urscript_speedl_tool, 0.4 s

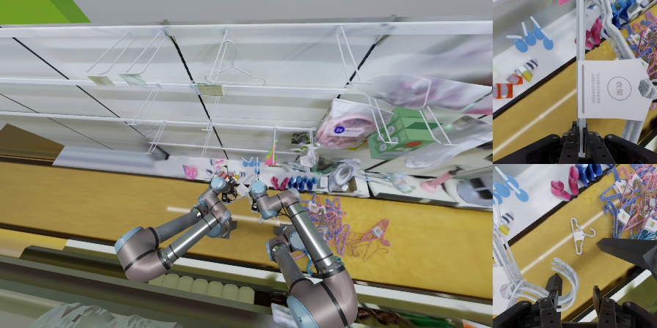R 15 1017 122, -1 99 -13, 71 -8 -70, 50. L -165 1079 204, 16 99 1, 72 -11 -69, 6. Camera 1898, -6 92 38, 100 6 0

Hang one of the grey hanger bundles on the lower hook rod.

speedl(in_tool([0.000, 0.000, 0.058, 0.00, 0.01, -0.02]), a=5) # right
rq_move(147) # right
speedl(in_tool([0.000, 0.000, 0.000, 0.00, 0.00, 0.00]), a=5) # left
rq_move(255) # left
